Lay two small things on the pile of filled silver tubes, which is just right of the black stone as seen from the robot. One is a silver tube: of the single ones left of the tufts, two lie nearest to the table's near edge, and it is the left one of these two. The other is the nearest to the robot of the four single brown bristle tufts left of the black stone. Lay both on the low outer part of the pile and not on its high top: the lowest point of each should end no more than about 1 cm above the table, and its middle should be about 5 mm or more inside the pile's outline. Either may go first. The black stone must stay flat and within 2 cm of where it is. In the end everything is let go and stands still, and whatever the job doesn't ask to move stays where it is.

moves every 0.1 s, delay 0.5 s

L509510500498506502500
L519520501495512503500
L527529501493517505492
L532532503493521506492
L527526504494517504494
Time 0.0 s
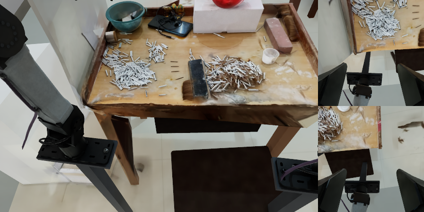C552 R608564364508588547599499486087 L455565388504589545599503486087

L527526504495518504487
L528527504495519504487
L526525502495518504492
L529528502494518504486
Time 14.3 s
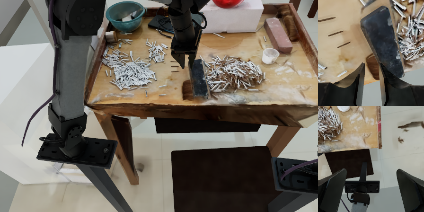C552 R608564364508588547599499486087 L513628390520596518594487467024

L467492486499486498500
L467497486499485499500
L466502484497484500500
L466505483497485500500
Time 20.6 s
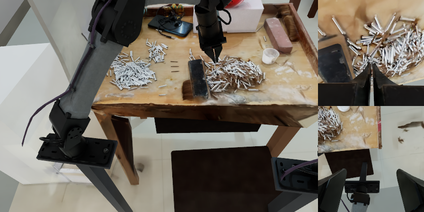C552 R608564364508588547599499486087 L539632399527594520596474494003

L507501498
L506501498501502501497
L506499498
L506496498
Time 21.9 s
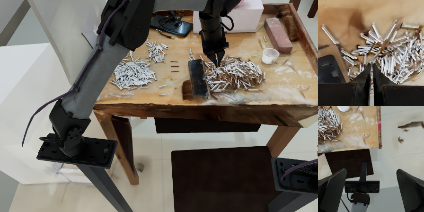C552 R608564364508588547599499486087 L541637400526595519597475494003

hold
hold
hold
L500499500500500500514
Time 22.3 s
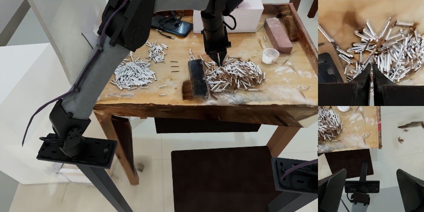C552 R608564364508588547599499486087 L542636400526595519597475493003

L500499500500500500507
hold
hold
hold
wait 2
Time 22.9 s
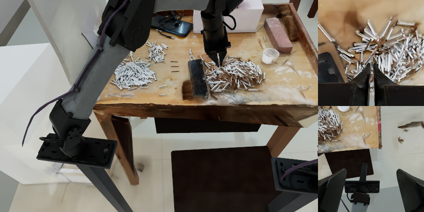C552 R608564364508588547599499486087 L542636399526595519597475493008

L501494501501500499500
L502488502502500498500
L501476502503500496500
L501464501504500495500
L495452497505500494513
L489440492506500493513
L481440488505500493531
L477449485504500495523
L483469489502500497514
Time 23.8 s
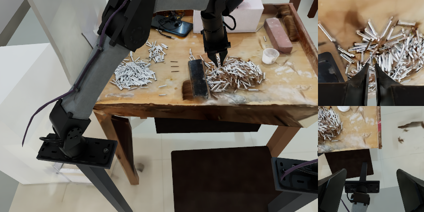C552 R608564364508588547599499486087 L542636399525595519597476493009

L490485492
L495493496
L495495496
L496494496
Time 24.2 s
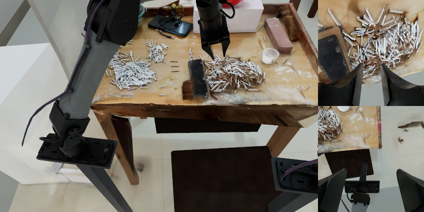C552 R608564364508588547599499486087 L540625398529593522596472492030

L496494496
L498491498
L500488500
L501490501
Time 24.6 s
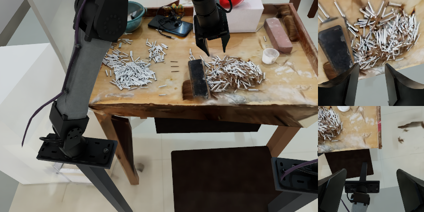C552 R608564364508588547599499486087 L537619395530592524595471492044

L501496500
hold
L501504500
L502502501
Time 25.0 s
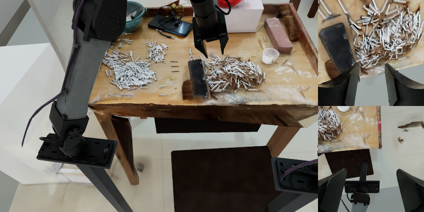C552 R608564364508588547599499486087 L535619394530593523596472492044

L502502501
L502501501
L502502501
L502502501
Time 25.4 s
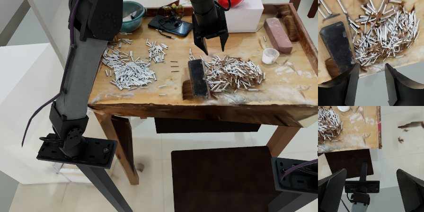C552 R608564364508588547599499486087 L535617394531592524595470491044

L502501501
L501502501
L501502501
L501502501
L500502500
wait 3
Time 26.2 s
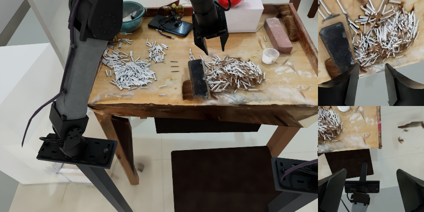C552 R608564364508588547599499486087 L535617394531592524595470491044

hold
hold
hold
hold
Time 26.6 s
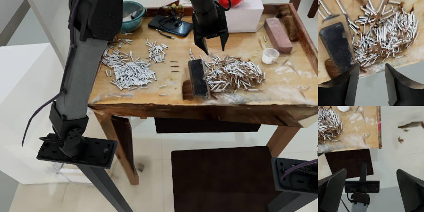C552 R608564364508588547599499486087 L535617394531592524595470491044

hold
hold
hold
hold
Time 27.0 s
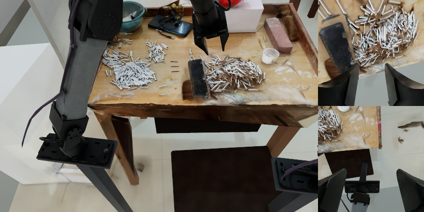C552 R608564364508588547599499486087 L535617394531592524595470491044

hold
hold
hold
hold
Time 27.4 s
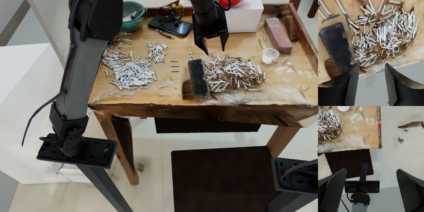C552 R608564364508588547599499486087 L535617394531592524595470491044

done
